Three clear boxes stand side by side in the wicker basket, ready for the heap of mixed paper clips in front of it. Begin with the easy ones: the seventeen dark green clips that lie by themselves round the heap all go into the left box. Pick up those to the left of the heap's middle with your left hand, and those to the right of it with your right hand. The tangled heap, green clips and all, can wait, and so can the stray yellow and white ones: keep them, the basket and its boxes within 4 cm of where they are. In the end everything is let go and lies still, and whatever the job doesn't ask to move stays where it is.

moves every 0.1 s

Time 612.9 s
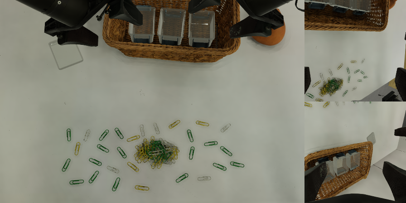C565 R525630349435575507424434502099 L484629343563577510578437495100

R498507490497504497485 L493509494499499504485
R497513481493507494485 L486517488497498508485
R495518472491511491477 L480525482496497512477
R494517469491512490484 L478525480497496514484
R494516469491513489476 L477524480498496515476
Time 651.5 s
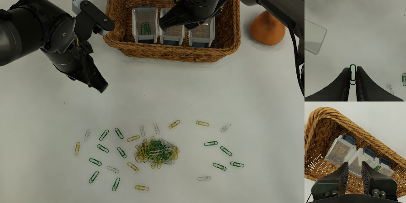C565 R522653365496598521415508448023 L462656341501597523576515437007

R524503475498476494500 L506496540504482497495
R520504471498477494500 L509497540504482497495
R513506466498477495500 L515498538504482497495
R507507463497476495500 L518498536505481496495
R502508462497476496500 L523499532505481496495
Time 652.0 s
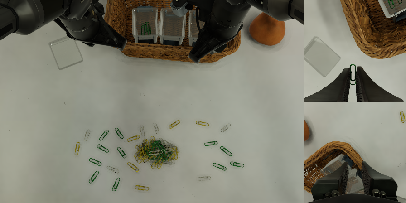C565 R530654352499599514437510423023 L468653358500595531591513460007

R497509461497476496500 L528500530505482495495
R494510461497476496500 L532501526505483495495
R493511460497476497500 L534502524505483495495
R493512461497476497500 L535503522503483495495
R494512461497476498500 L536505521501483494495
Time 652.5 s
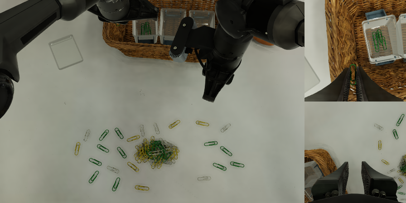C565 R530657335501600508467508406023 L482652370500593538599507484007

R494512464497478498500 L535509520500483494495
R495512466497479498500 L534514520499482494495
R495512469497481499500 L523527517499487496495
R496513472497483499500 L512537515499492498495
R496512475498484500500 L504542514499497500495
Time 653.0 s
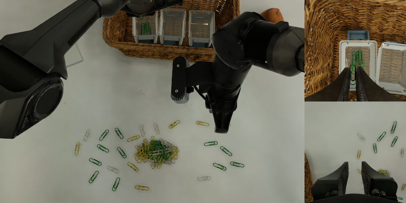C565 R529661323502600502493503400023 L492660377499593537600501502007

R496512477498486500500 L501542515
R496512479498487500500 L501534515
R496512481498488500500 L500528515
R496512484498490500500 L500516510
R496513487499492500500 L501507506
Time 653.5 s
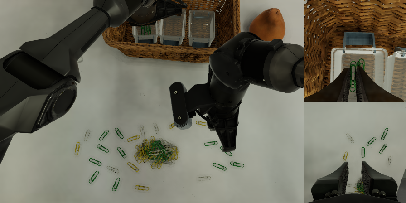C565 R529665315503600499510499400023 L492671381498593536600501504007

R497514489499495501500 L501491499501500500514
R498515491 L502479494501500500511
R498516493 L500469486501501500507
R498516495 L499461480
R498516495 L500464479500502500500
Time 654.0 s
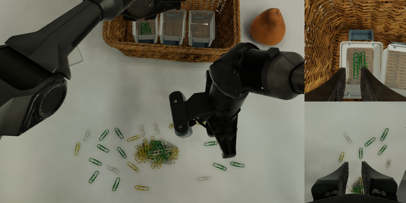C565 R528668314501600500513500401023 L491661377498593537600501503017

R499514495 L495473474498504501500
R499512495 L488483466495506503500
R499510495 L486490466495507503500
R499509495 L485497466495508503507
R499508495 L485500466496509502507
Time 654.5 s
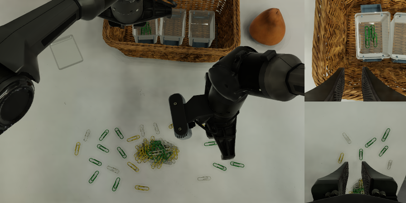C565 R528670314501600500513500401023 L485654364497595531600504496021

R499508495 L484502466496509502500
R499507495 L484504464496509502500
R499507495 L484505463496510501500
R499506496 L485505464496509501500
R500504498 L488505463496509501500
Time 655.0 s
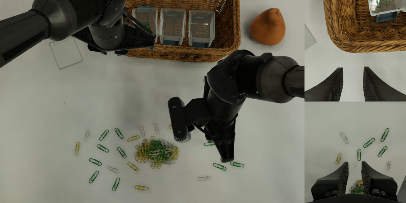C565 R528672313502600499513499401023 L477655349498597524599506484023

L490506461496509501500
L492507461496510501500
L495508459495510501500
L496508458495510501500
L496508459495510501500
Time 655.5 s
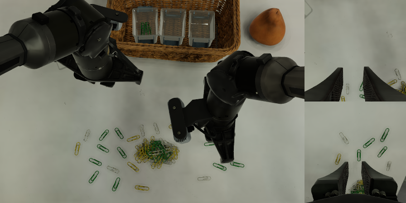C565 R528672313502600499513499401023 L473656332498599516596507472023

L497509459495510500500
L497510458495510500500
L497510459496510500500
L497511458496510500500
L497512457495510500500
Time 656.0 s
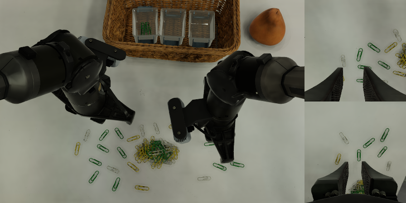C565 R528672313502600499513499401023 L470659315499600509592505460023

L497512458495509500500
L497513459495509500500
L496513461495509499500
L498510472497507499500
L498511476498506499500
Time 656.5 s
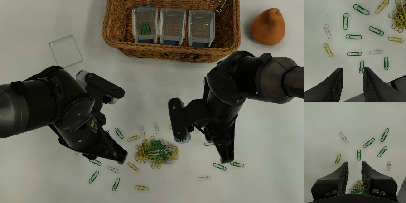C565 R528672313502600499513499401023 L469663301499600502587502451023

L499512479498506499500
L498513479498506500500
L498511482498505500500
L499512488499503500500
L500512492
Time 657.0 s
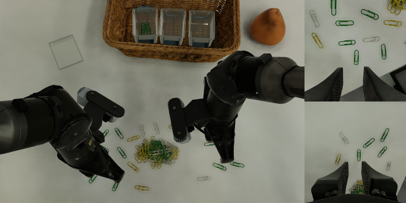C565 R528672313502600499513499401023 L468667295499600500585500447023

L500512494
L499514494
L498515494
L498515494
L498514494
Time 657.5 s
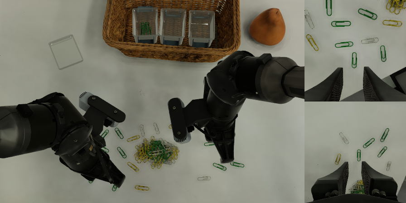C565 R528672313502600499513499401023 L468670294501600500584500446023

L498512494
L497509495
L497507495
L497507495
L497507496
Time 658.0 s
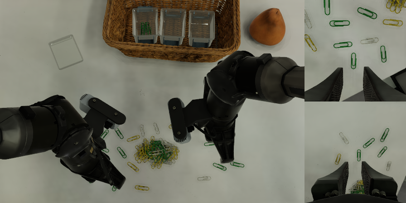C565 R528672313502600499513499401023 L468671293501600500584499445023

L498506496
L498505497
L499503498
L499502499
hold
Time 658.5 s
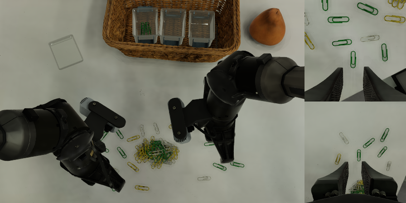C565 R528672313502600499513499401023 L468672292500600499584500446023

hold
hold
R501509497
R503519493
R503524494 L500509500
R501523496 L500519500
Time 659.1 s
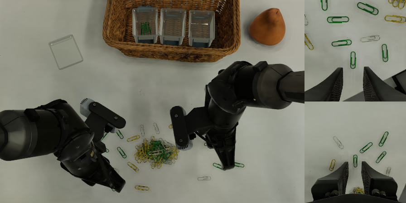C565 R529677311502600498513498401023 L468673292500600499584500446023

R499517500 L500522500
R498511501 L500521501
R499507501 L500516501
R499504501 L500511501
R499502500 L500507501
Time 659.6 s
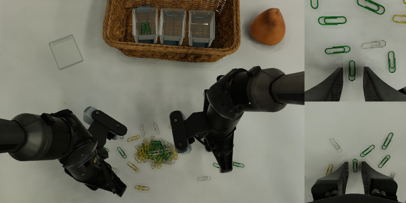C565 R529682311502600498513498401023 L468681292500600499584500446023

R500502500 L500505501
R500501500501500499478 L500502501500500500477
R499500500501500499478 L500499501500501500477
R500500499500500499491 L499498501500501500491
R500499499500499499495 L499498501500501500495
